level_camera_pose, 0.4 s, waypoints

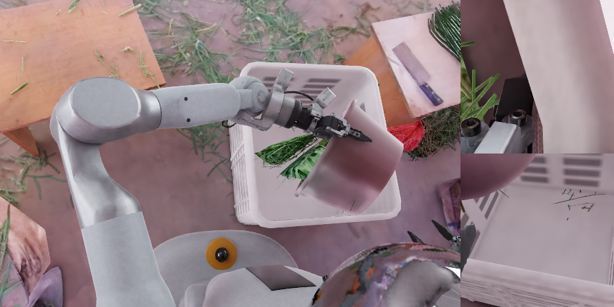R 689 784 45, -34 50 79, 94 13 32, 92. L 466 666 230, 95 -5 -31, -9 -99 -13, 23. Camera 1307, 21 94 26, 98 -22 0
R672696261466550579594513532092 L617666308595495469491401487023

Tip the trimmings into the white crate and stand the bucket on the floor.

L613663319592464483463407500000
